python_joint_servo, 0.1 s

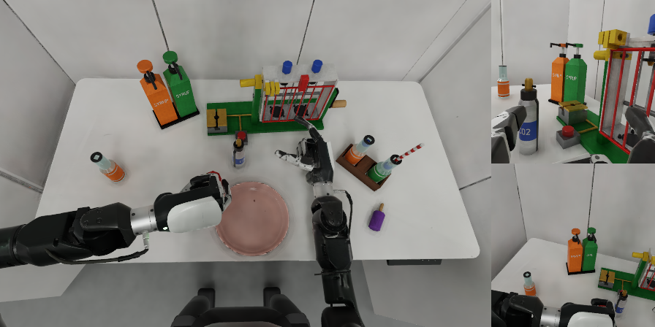R joints -7 -1 0 2 8 2 0, 485 -134 130, 46 88 13, 88 -47 6, 99, tips 0 87 186, 2 211 176, 0 118 110, -25 125 117, -49 124 113. L joints -44 56 -73 -38 103 -2 -5, 347 54 170, 86 -22 -47, -26 -97 -3, 34, tips 5 123 189, 4 175 185, 10 119 114, 34 124 118, 58 125 113. Camera 151 2 717, 40 -3 -92, -2 -100 3
right.servo_j([-0.131, -0.024, -0.008, 0.038, 0.141, 0.039, 0.007])
right.gripper.move(0.099)
right.move_thumb(0.000, 0.087, 0.186)
right.move_index(0.002, 0.211, 0.176)
right.move_middle(0.000, 0.118, 0.110)
right.move_ring(-0.025, 0.125, 0.117)
right.move_little(-0.049, 0.124, 0.113)
left.servo_j([-0.762, 0.976, -1.272, -0.665, 1.805, -0.029, -0.092])
left.gripper.move(0.034)
left.move_thumb(0.005, 0.123, 0.189)
left.move_index(0.004, 0.175, 0.185)
left.move_middle(0.010, 0.119, 0.114)
left.move_ring(0.034, 0.124, 0.118)
left.move_little(0.058, 0.125, 0.113)

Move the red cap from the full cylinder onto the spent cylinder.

left.servo_j([-0.743, 1.051, -1.255, -0.610, 1.793, 0.021, 0.021])
left.gripper.move(0.000)
